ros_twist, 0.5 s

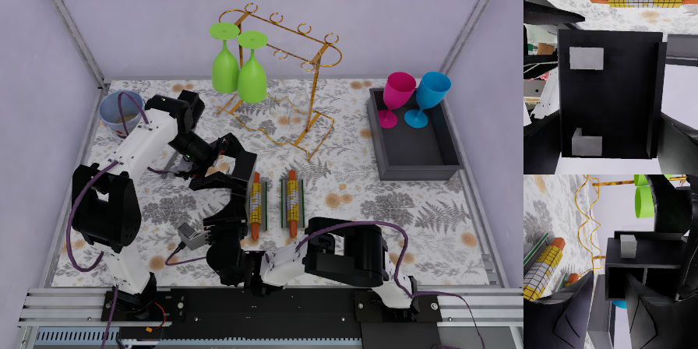R 224 84 130, 98 20 -5, 7 -9 99, 30. L 267 68 195, -23 -68 -70, 97 -24 -10, 80. Camera -173 11 945, 50 1 -86, 1 -100 -1

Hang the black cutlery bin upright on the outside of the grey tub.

right_twist: {linear: {x: 0.000, y: 0.000, z: 0.000}, angular: {x: 0.00, y: 0.00, z: 0.00}}
right_gripper: {position: 0.030}
left_twist: {linear: {x: 0.000, y: 0.000, z: 0.000}, angular: {x: 0.00, y: 0.00, z: 0.00}}
left_gripper: {position: 0.060}
